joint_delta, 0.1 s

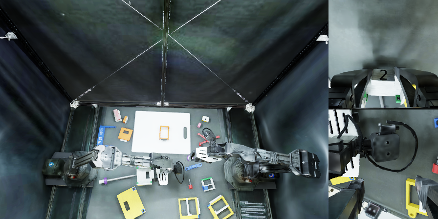R joints -11 -32 33 8 56 77, 23 -159 244, -2 52 -85, 1 -85 -52, 46. L joints 0 38 -15 -6 84 -7, -22 36 37, -10 29 -95, -99 -13 6, 42. Camera -177 10 1254, 42 -2 -91, 2 -100 3

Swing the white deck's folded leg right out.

R492502508498492511501 L468513456581507660458
